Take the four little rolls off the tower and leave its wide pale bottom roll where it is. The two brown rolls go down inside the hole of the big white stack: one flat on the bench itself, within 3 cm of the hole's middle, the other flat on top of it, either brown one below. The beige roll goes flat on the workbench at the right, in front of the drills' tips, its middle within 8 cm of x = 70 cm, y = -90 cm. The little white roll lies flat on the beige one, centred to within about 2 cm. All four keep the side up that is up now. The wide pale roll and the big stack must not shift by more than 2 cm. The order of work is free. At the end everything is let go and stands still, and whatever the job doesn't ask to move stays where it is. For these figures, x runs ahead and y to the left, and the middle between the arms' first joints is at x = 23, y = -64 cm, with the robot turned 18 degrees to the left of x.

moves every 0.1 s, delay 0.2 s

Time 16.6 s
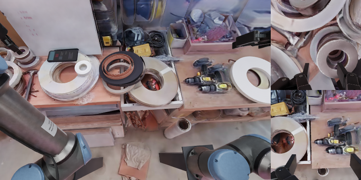C566 R598591336497588547600501505087 L341659380500600500430500571048

L500507500
L501513500
L501523500
L501529500
L501528500
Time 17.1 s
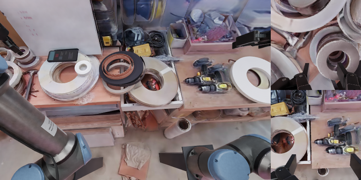C566 R598591336497588547600501505087 L341662380500600500430500571048

L501522500
L500513500500500500460
L500508500500500500460
L500501500500500500460
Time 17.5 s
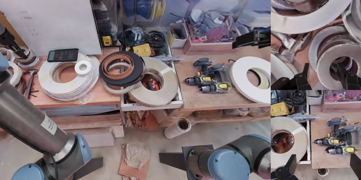C566 R598591336497588547600501505087 L342671380500600500430500572047

L500498500500500500469
L501488498500500500476
L501479496500500500476
L500468495500500500476
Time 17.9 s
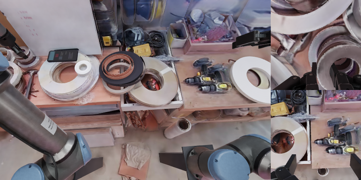C566 R598591336497588547600501505087 L342671380500600500430500572024

L500464495
L500470496
L500478497
L499490499
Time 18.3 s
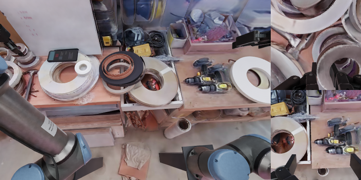C566 R598591336497588547600501505087 L342662378500600500430501572024

L499494500
L499497500
L499498500
L499498500
